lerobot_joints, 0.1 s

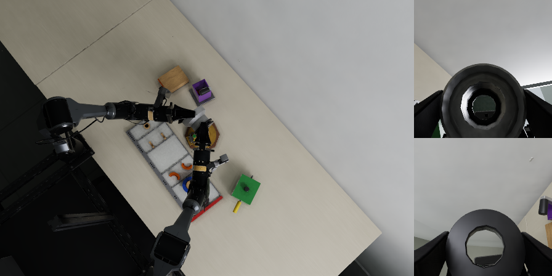R joints 28 113 -59 -23 -57 105, 435 8 258, 66 74 9, 5 8 -100, 80. L joints -19 103 -49 31 -56 -100, 430 68 263, 74 -67 5, -15 -9 98, 90. Camera 278 -204 1387, 12 16 -98, 79 -61 0
{"right_j1.pos": 28.0, "right_j2.pos": 112.9, "right_j3.pos": -59.1, "right_j4.pos": -23.5, "right_j5.pos": -57.4, "right_j6.pos": 104.9, "right_grip.pos": 80, "left_j1.pos": -18.6, "left_j2.pos": 103.5, "left_j3.pos": -49.3, "left_j4.pos": 31.1, "left_j5.pos": -56.0, "left_j6.pos": -100.1, "left_grip.pos": 90}

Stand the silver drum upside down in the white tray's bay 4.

{"right_j1.pos": 28.0, "right_j2.pos": 113.0, "right_j3.pos": -59.0, "right_j4.pos": -23.4, "right_j5.pos": -57.6, "right_j6.pos": 104.8, "right_grip.pos": 100, "left_j1.pos": -18.6, "left_j2.pos": 103.6, "left_j3.pos": -49.3, "left_j4.pos": 31.1, "left_j5.pos": -55.9, "left_j6.pos": -100.1, "left_grip.pos": 81}
